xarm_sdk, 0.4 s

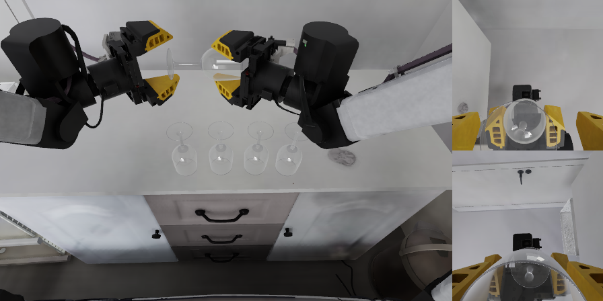R 398 -2 255, 58 82 -2, -2 -1 -100, 57. L 400 89 260, 57 -82 -1, 1 0 100, 74. Camera -13 -2 505, 63 -2 -77, -2 -100 1
right.set_servo_cartesian([398.4, -2.1, 254.7, -91.2, 0.8, -35.3])
right.set_gripper_position(511)
left.set_servo_cartesian([400.2, 89.2, 260.4, 90.5, 0.3, 34.9])
left.set_gripper_position(672)

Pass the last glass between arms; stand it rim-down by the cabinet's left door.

right.set_servo_cartesian([398.7, -1.9, 255.6, -91.1, 0.7, -35.2])
right.set_gripper_position(454)
left.set_servo_cartesian([399.9, 82.7, 253.6, 91.3, 1.3, 34.2])
left.set_gripper_position(473)
